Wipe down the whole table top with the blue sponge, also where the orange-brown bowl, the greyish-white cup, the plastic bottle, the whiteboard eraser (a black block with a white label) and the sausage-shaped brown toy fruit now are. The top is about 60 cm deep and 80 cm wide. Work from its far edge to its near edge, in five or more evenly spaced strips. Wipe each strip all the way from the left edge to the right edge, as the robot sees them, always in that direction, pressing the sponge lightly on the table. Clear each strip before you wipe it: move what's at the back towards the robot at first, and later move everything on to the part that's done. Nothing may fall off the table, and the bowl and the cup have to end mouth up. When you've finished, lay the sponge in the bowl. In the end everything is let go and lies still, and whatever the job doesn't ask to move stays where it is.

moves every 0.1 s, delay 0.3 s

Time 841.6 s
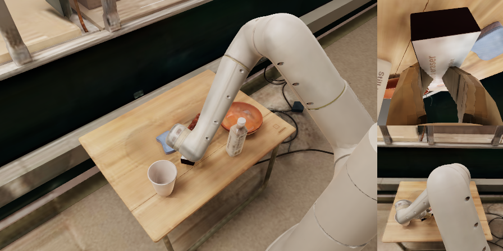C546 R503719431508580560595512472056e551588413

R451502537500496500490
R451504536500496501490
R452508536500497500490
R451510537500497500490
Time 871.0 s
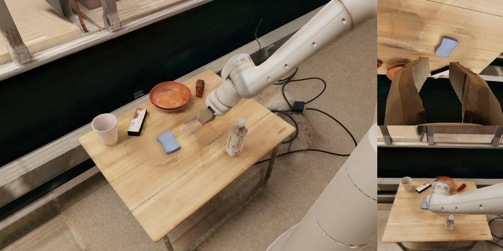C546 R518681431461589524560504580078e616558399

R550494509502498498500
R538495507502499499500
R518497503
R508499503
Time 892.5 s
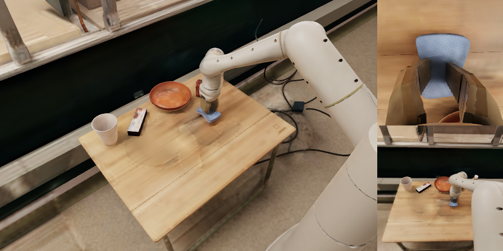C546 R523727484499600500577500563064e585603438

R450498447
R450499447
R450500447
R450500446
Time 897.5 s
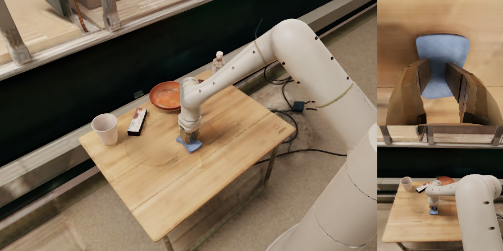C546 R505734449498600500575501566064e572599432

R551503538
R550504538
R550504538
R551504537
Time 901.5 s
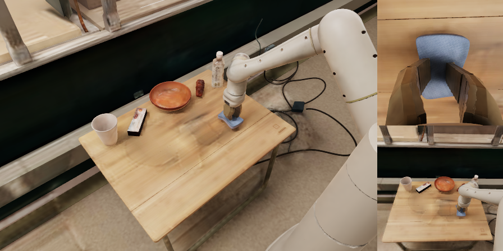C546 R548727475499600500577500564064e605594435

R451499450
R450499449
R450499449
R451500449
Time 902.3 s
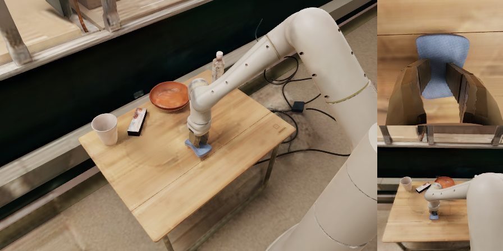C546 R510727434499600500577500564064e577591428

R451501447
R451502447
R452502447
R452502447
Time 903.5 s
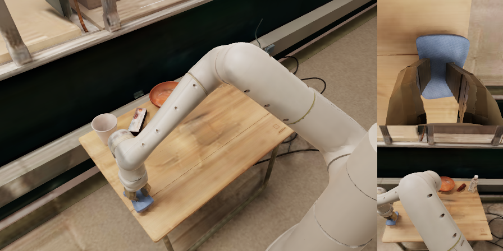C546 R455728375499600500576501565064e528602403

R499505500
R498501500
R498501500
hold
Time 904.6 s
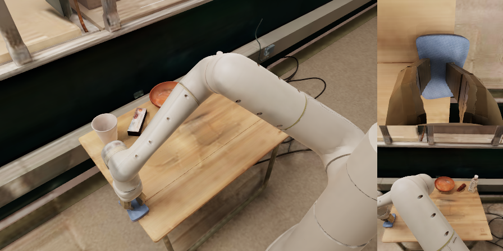C546 R452734371499600500576501565064e522606400

R533501528
R542501536
R548501541
R549501541
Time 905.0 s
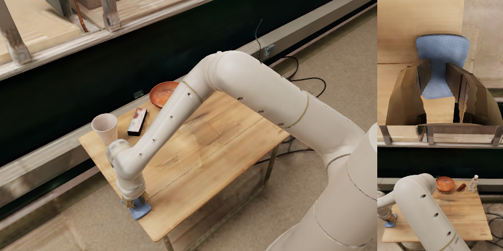C546 R457734375498600500576502565064e527605404

R549501542
R549502541
R549502541
R550501541
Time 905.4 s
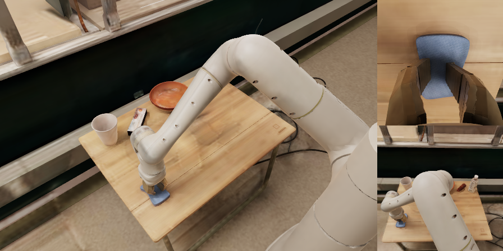C546 R472734389498600500576502565064e539600412

R550501541
R550501541
R550501540
R550501541
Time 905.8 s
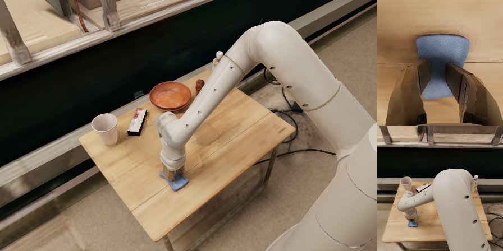C546 R490734404498600500576502565064e554595420

R550502541
R551502541
R551501540
R552501540
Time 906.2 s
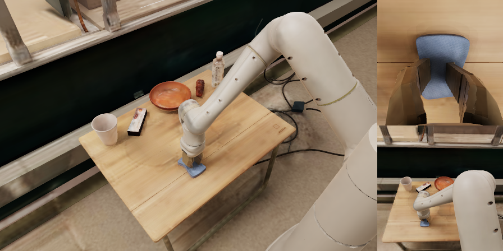C546 R507734419498600500575502566064e569592426

R551502539
R551502539
R551502538
R552502539
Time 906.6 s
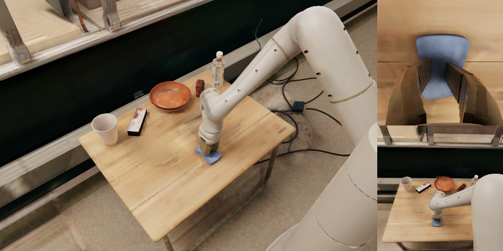C546 R525734434498600500575501566064e585590429

R552502539
R551503538
R550503537
R550503536
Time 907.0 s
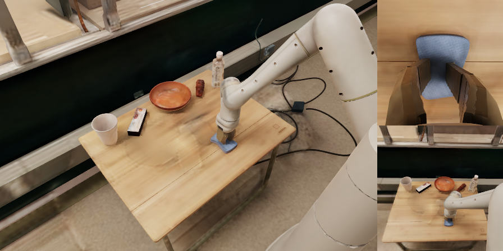C546 R545734452498600501575501566064e600589431

R550503536
R550503536
R551503535
R551503535
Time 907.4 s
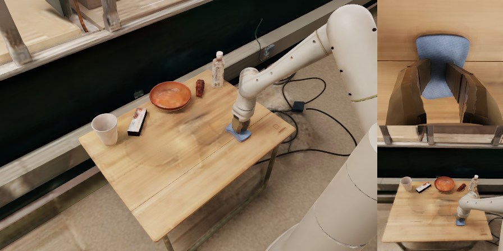C546 R563734467498600501575501566064e613590432

R550503535
R550504534
R546504531
R542504527
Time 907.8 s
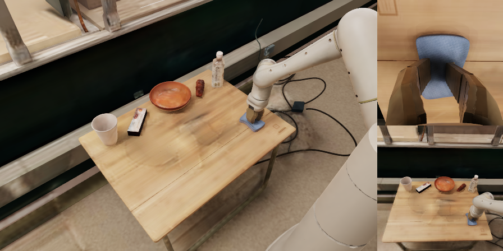C546 R579734480498600501575501566064e622593433

R531500518
R523497511
R512485505
R506473502
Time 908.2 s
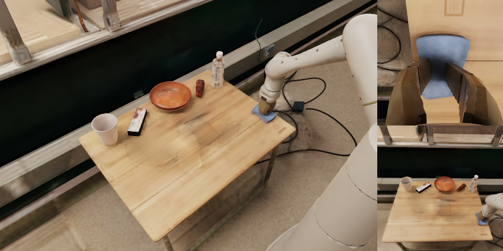C546 R594734493499600501575500566064e630597434

R501478502
R499490502
R500498499
hold
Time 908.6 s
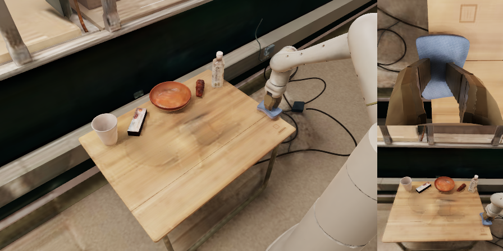C546 R599728495500600500576500565064e633596432

hold
hold
hold
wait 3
R491500490
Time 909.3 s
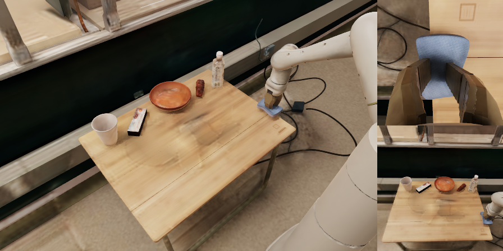C546 R599727495499600500576500565064e633594432

R482500480
R468499469
R460499461
R455499455
R453498453
R451498452
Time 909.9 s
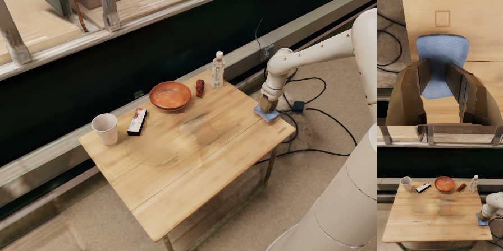C546 R591727485499600500577501564064e630591430

R451498452
R451499451500497500490
R451499451
R451499450
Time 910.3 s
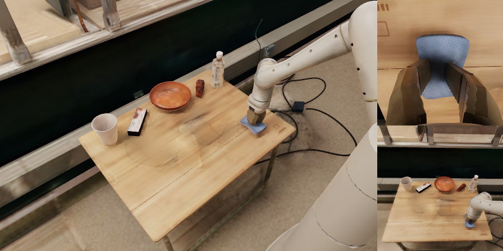C546 R573727466499600500577500563064e621585428

R451499450
R451499450
R451500450
R452500450
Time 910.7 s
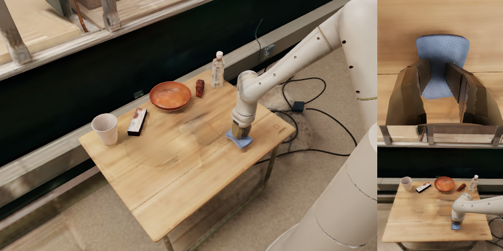C546 R554727445500600500577500564064e609582426

R452500449
R452500449
R452500448
R453501448
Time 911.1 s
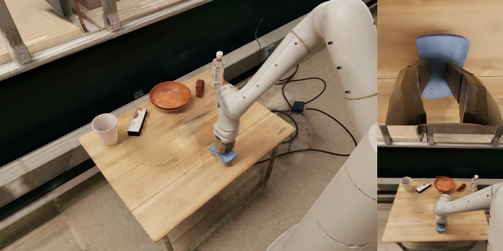C546 R535727425499600500577500564064e593582425

R452501447
R452502447
R452502447
R452502446
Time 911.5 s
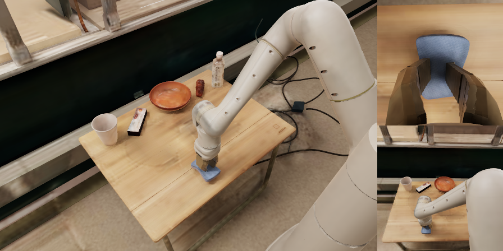C546 R514726403499600500577500564064e572584421

R453502446
R453502446e452518480
R453502446e452519478
R455504446
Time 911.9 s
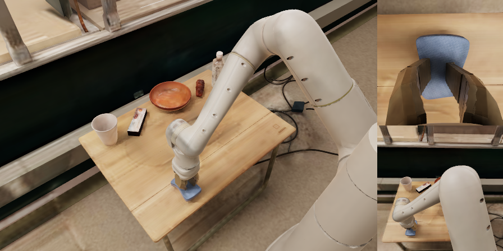C546 R495726382499600500576500564064e553589414

R456504448
R463509457
R470513464
R484518480
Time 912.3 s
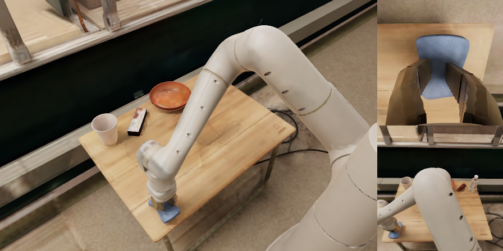C546 R476726362499600500576501565064e536596406

R494520491
R498513498
R499506499
R499502500
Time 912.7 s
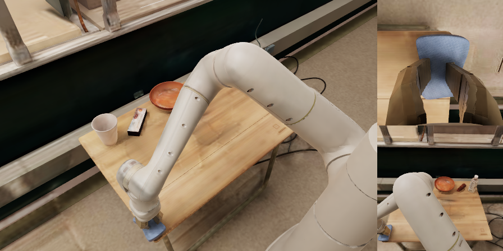C546 R468732353499600500575501566064e526601399

R499502500
hold
hold
hold
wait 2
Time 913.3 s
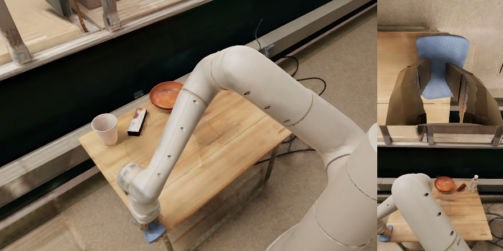C546 R468733353499600500576500566064e524602398

hold
R500503500
R500506500
R509504507
R518502515
R533501528
R542501536
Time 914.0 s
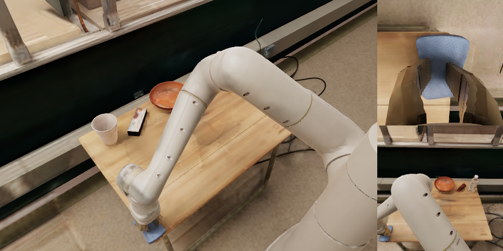C546 R468734353499600500576501565064e525602399

R547501541
R548501542
R549501543
R548501542
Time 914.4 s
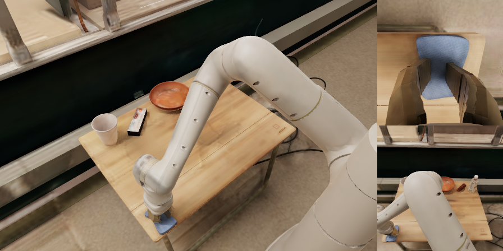C546 R480734362498600499575502566064e534599406

R548501542
R549501542
R550501542
R549501541
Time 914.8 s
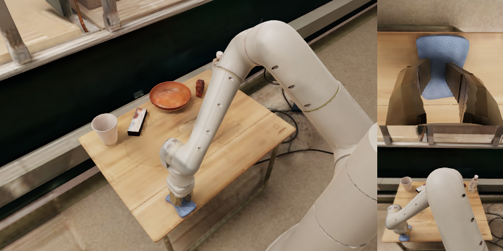C546 R497734377498600499575502566064e549593415

R549501541
R550501542
R550501542
R550501542
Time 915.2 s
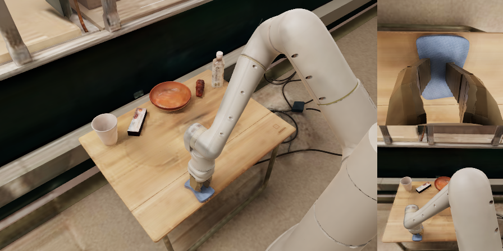C546 R515734392498600499575502566064e565589421

R551501541
R551501540
R551501540
R551502539
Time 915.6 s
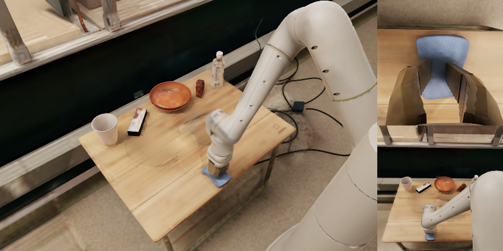C546 R532734407498600499575502567064e582585424

R552502539
R553502539
R553502539
R552502539
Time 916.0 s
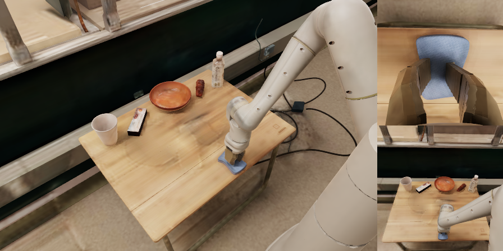C546 R549734423498600500574502567064e598582425

R552502538
R551502536
R551503536
R551503536
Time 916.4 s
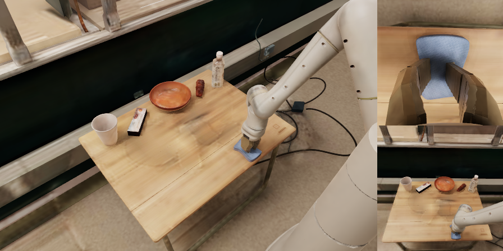C546 R567734438498600500574501567064e612581425

R551503535
R551503534
R550503534
R550503534
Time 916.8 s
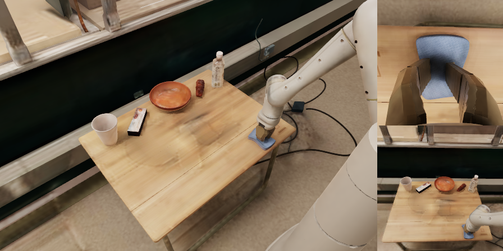C546 R585734454498600501574501567064e624582425

R546503530
R543503526
R532500518
R523497511
